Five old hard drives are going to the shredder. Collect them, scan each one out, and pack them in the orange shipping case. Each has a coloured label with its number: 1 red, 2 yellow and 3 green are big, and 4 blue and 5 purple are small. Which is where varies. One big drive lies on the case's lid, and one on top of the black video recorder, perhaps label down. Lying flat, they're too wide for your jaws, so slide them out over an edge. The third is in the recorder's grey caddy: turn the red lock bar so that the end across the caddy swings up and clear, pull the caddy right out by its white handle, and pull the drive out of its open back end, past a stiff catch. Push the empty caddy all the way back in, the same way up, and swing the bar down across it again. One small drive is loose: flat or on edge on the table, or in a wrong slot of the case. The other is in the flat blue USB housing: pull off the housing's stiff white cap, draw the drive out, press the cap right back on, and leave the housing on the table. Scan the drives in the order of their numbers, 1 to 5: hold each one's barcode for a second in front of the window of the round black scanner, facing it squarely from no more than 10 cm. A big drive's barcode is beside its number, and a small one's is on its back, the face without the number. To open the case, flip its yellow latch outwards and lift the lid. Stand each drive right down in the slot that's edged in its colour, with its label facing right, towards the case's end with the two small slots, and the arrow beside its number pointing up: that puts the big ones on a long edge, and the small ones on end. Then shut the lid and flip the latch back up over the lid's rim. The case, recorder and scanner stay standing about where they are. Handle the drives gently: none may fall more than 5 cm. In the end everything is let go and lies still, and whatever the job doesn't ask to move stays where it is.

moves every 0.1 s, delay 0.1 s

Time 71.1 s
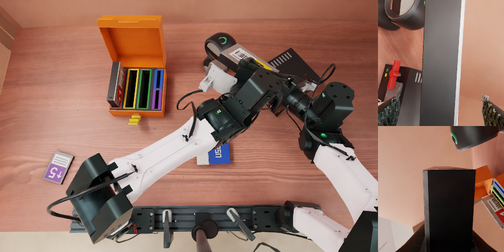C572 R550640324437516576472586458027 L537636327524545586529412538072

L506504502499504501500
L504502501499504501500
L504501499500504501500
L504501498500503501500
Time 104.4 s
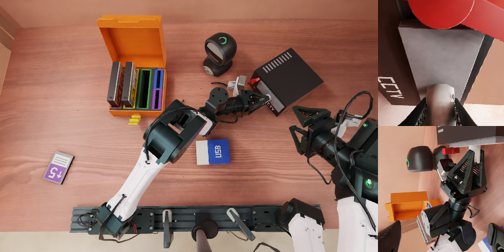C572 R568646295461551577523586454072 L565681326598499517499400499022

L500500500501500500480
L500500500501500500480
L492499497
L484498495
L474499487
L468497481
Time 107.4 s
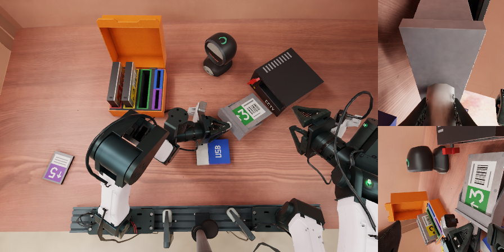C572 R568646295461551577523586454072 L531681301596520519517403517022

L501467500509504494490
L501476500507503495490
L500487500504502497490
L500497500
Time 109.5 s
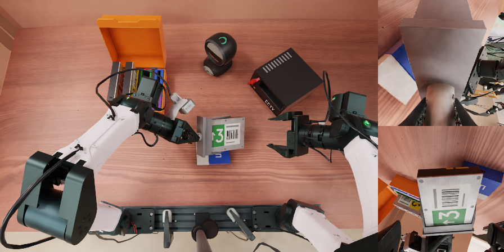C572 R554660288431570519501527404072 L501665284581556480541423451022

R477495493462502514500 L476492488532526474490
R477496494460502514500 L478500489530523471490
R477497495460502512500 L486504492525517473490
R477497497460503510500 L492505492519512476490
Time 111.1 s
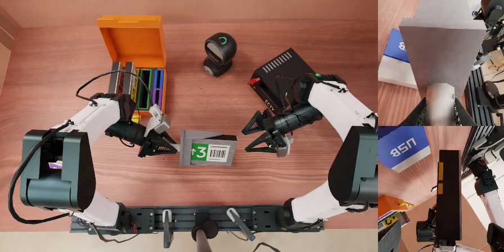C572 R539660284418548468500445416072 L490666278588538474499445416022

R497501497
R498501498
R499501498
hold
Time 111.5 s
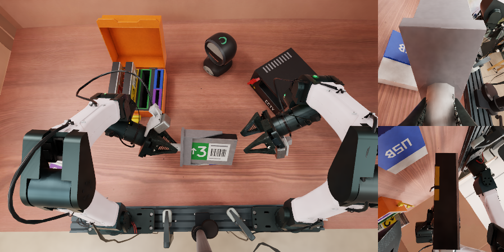C572 R538660283418547468500444417072 L490666278589538474499444417022

hold
hold
hold
hold
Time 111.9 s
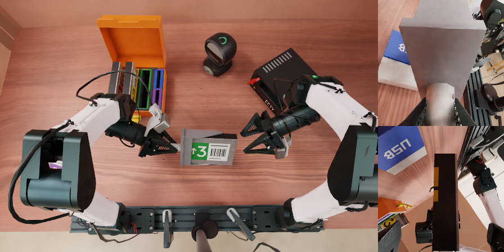C572 R538660283418546468500443418072 L490666278589538474499444417022

hold
R496502498
R492505496
R485508494500501501500
R482508494
R483504495500503501500
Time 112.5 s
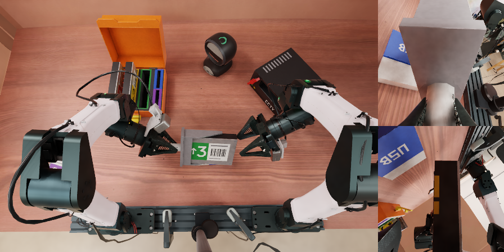C572 R534665281418546466502443418072 L490666278589538474499444417022

R485500496501503501500
R487498498501503501500
R489497498
R490497499
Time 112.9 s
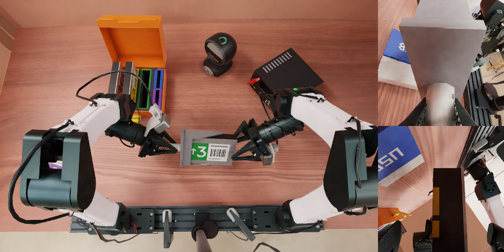C572 R529667279417545467501442419072 L490666278588538473499444417022

R492496499
R492496499
R492497500
R492497500
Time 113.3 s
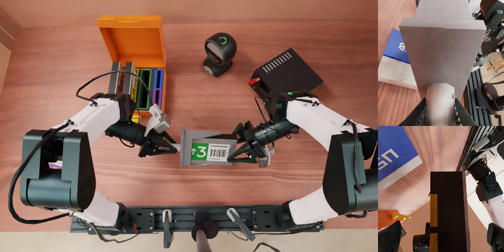C572 R527668278417545467501442419072 L490666278588538473499444417022

R495495500
R498493501
R499493503503501500500
R499493503504501500500
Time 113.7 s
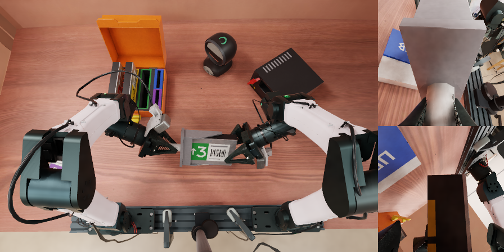C572 R526669277417545467500440420072 L490666278588538473499444417022

R499493503504501501460
R499494503505501501460
R499496502503500501460
R500497501501500500468
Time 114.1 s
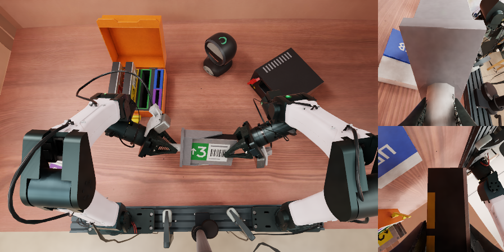C572 R526667278417546469500443418026 L490666278588538474500444417022

R500499501501500500475
R500499501501500500475
R500499501501500500475
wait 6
R503501503500500500490 L499499503502501500490
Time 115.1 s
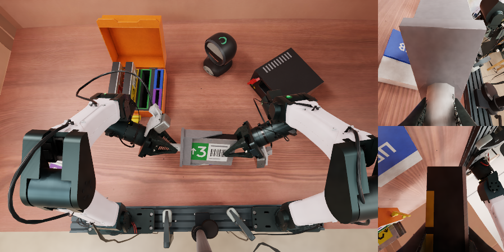C572 R526667278417546469500443418026 L490666278589538474499444417022

R507502505499501499490 L497498506503501500490
R511502506500501498490 L494498507503500501490
R515502507 L490499507504500501490
R519505506501500497490 L487501506504500502490
R520507504501499497490 L485503505504500503490
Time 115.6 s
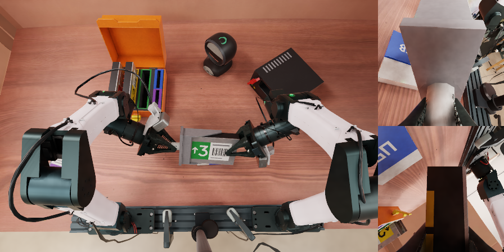C572 R528666279417546470499444417026 L488664280589538474499444417022

R521508503500499497490 L484505503503501503490
R522508502500499497490 L484505502503502503490
R524507502500498498490 L483505502503502503490
R526506501 L483504501503502503490
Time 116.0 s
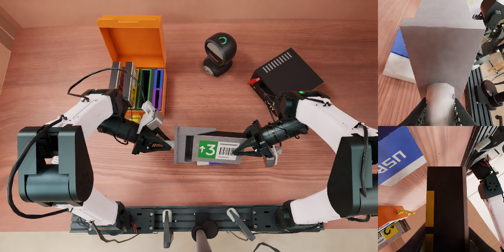C572 R534666279417547470497443418026 L485664280589538475500444417022

R526505502 L482504500503502502490
R525505501502497500490 L482504499504503502490
R519505501501497500490 L486505499504503502490
R516505501501497500490 L488505499504504503490
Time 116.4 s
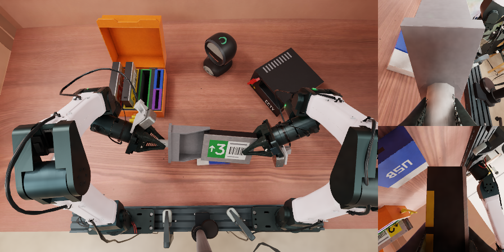C572 R541666279416546471498444417026 L480664281590537477501445416022

R515504500 L488505498502504503490
R515503500 L488506498501503503490
R514503499 L488506497501503503490
R509500502 L491507495500504504490
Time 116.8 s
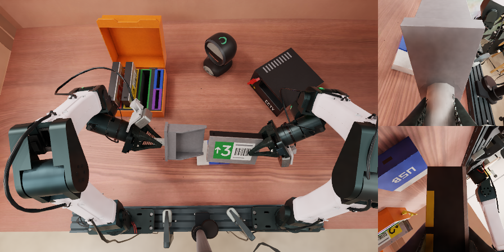C572 R544667278418548469499444417026 L478663282591536478500447415022

R506499501500500503490 L492509492499504504490
R504498499499500504490 L492510488497504504490
R503498497498501504490 L492511487496504504490
R502498498498501504490 L493511487496504504490
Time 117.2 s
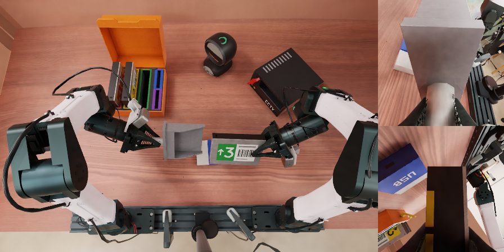C572 R546667278419549468500445416026 L478662282591536479501448415022

R501499499497501504490 L494511486496505504490
R500499498497501503490 L494511486495505504490
R500499499497502503490 L494511486495505504490
R500499499496502503490 L494511487496505505490
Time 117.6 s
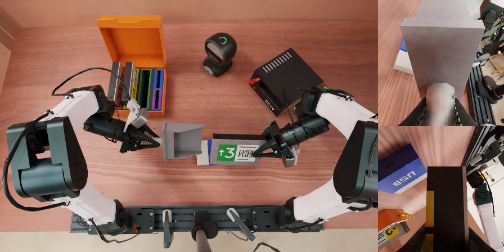C572 R546667278419549468500446416026 L477663282591535478500447415022

R500499499496502503490 L495510487496505505490
R500499499497502503490 L496508490497504504490
R499499500499501503490 L497506493498503503490
L498503496
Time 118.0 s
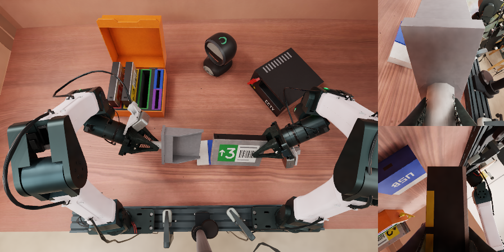C572 R547667277418547468500444417026 L476665279589537474499445417022

L499502499
hold
hold
hold
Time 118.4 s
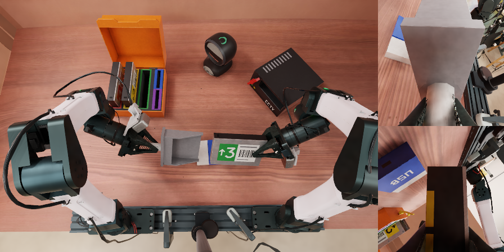C572 R546667277417546468501444417026 L476665279588538473498444417022

hold
hold
R506493505505501495490 L509499501498496500490
R511486510510501490490 L518499501496492500490
R523474520520502480490 L530497507491486500490
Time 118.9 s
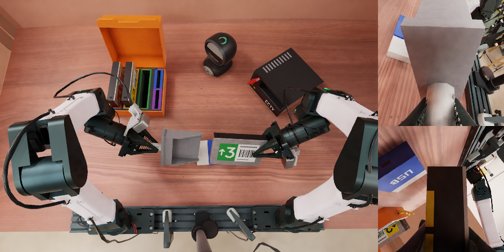C572 R547666278417547470499445417026 L477668279589539475501444417022

R534464530529502471490 L540490514487481500490
R541457536533504465490 L543485518481479498490
R544456536534506462490 L543482516474478495490
R546456537534507460490 L542483513470479493490
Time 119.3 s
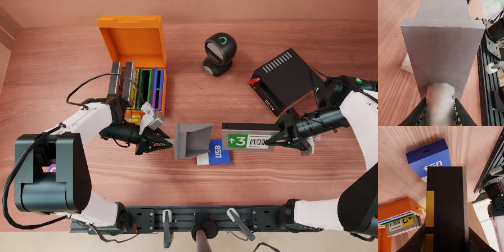C572 R556654287434575492487478403026 L488670285590542489516444419022

R547453537534509459490 L541483509467481493490
R549448538535510459490 L539482510464483493490
R550444539536511459490 L538484513464483493490
R549439539536511458490 L540487511464483493490
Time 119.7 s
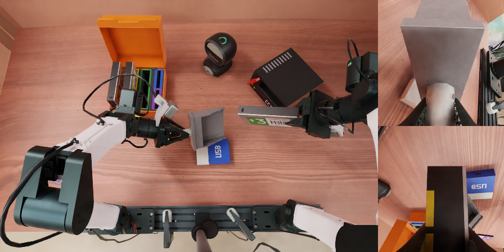C572 R568642298466590526479520404026 L501669294593536500526431433022

R549434538536511458490 L542492505462483493490
R543440531531511464490 L544499502459481493490
R537446523526511470490 L545506503457479493490
R527457514518509479490 L547512505453475490490
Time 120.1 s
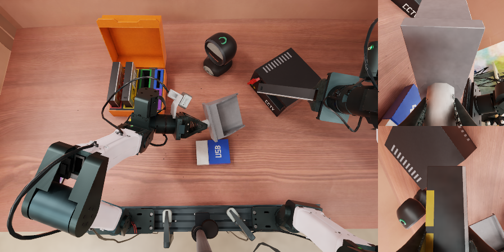C572 R578632307496586551485550415026 L515666297597525507525415453022

R519463509514507485490 L549514508453472487490
R514466507513505489490 L545516512456472487490
R511466507513504491490 L541516516461472487490
R510466507513504492490 L533513522472477490490
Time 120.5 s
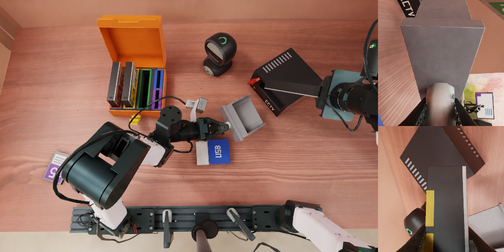C572 R580631308501585552487552416026 L531672297597517519518402492022

R509466507513504492490 L530508527482481491490
R508470505511503493490 L524498529492486493490
R507480503507503495490 L520492525498491494490
R505492501503503497490 L513487517502494495490
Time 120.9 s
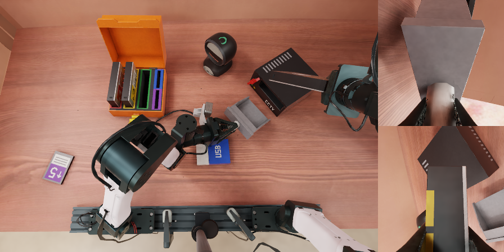C572 R582623309507579561488562422026 L537679302594518529515402511022

R503500502 L511486511503496496490
R501501501 L509485508504497496490
L510484507504498496490
R500502501 L510484506504498496490
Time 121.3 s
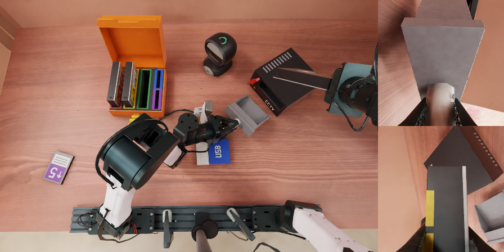C572 R583622309510578562489562423026 L538679303594518530514402513022

R499502501 L510484506504498496490
R499502501 L507487505504498497490
R499502500 L503492504502499498490
R500502500 L501495503
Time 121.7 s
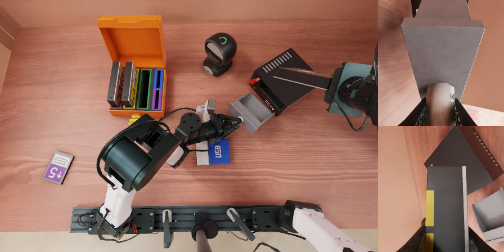C572 R583622309510578562488563423026 L540676304594514532512401510022

R500502500 L501496501
R500502500 L500497501
L500498500
R500502500 L500498500
R500502500
R500502500
R500502500
R500502500
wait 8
L501499502
L503499503
L505499504501500499490
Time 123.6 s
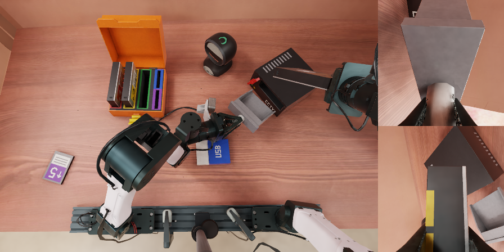C572 R583622310510578562488563423026 L540675305594513532511401509022

L505502505
L505505504500500500490
L505509504
L505513503499500501490
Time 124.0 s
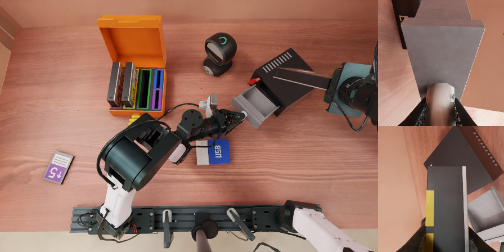C572 R583623309510578562488562423026 L542672307594510532508401506022

L505514503
L506514502
L507513503
L507513502498500501490
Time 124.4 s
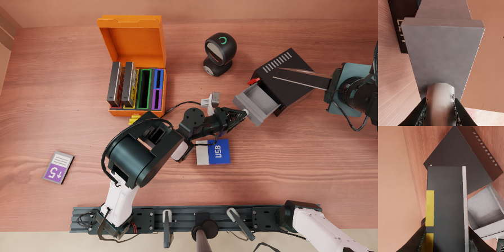C572 R583623309510578562488562423026 L544673309594508533507400505022

L507515498498501501490
L508516495498502501490
L507515494
L504514497498502501490
